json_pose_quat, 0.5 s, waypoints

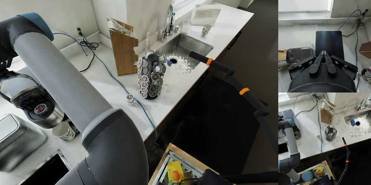R 776 17 459, 43 -7 -90, -16 -99 0, 1. Camera 151 1 817, 33 -47 -82, -81 -58 0
{"arm": {"position": [0.776, 0.017, 0.459], "rotation": [0.016, 0.972, -0.076, 0.221], "gripper": 0.001}}

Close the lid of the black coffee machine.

{"arm": {"position": [0.738, 0.023, 0.467], "rotation": [0.016, 0.971, -0.076, 0.224], "gripper": 0.000}}
